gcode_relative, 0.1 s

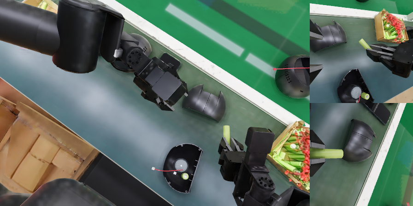R 333 -115 102, 47 38 -80, 53 -85 -10, 17. L 337 65 180, 9 -59 -80, -97 13 -21, 42. Camera 169 10 833, 19 14 -97, 58 -82 0

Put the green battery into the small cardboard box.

T1 G91 G1 X0.3 Y5.6 Z6.4 A0.3 B0.0 C4.1 S0.0
T2 G91 G1 X0.0 Y0.0 Z0.0 A0.0 B0.0 C0.0 S42.7
